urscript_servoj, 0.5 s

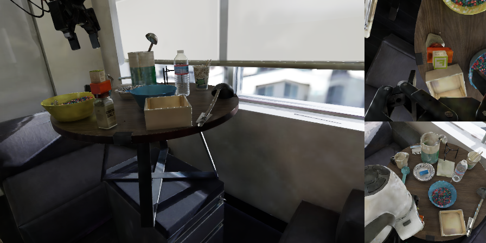R joints 7 -35 -10 -128 -14 98 66, 388 -76 223, 7 -12 -99, 90 43 1, 88. Camera 62 -611 229, 75 55 -36, 57 -82 -5
servoj([0.1280, -0.6033, -0.1700, -2.2282, -0.2368, 1.7063, 1.1527])
rq_move(1)

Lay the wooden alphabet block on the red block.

servoj([0.1293, -0.6524, -0.1543, -2.1996, -0.2353, 1.6173, 1.1367])
rq_move(0)
